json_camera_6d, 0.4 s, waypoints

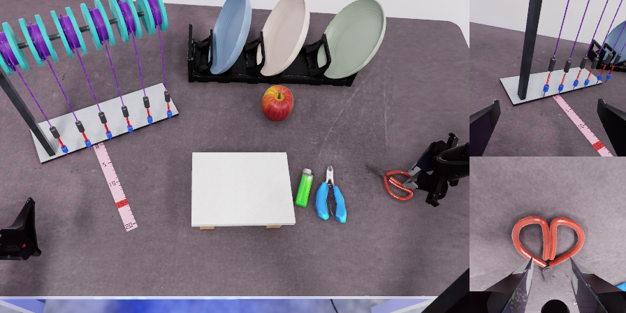R 368 44 780, -37 31 88, -52 71 -47, 33. L -353 77 567, 10 -72 69, 99 -2 -16, 92. Camera 712, 8 -50 -86
{"right": {"position": [0.368, 0.044, 0.780], "rotation": [0.770, 0.631, 0.097, -0.522, 0.710, -0.472], "gripper": 0.033}, "left": {"position": [-0.353, 0.077, 0.567], "rotation": [-0.125, -0.692, -0.711, 0.988, -0.018, -0.156], "gripper": 0.092}}

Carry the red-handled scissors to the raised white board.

{"right": {"position": [0.366, 0.050, 0.791], "rotation": [0.770, 0.630, 0.098, -0.522, 0.711, -0.471], "gripper": 0.032}, "left": {"position": [-0.353, 0.077, 0.567], "rotation": [-0.125, -0.692, -0.711, 0.988, -0.018, -0.156], "gripper": 0.092}}
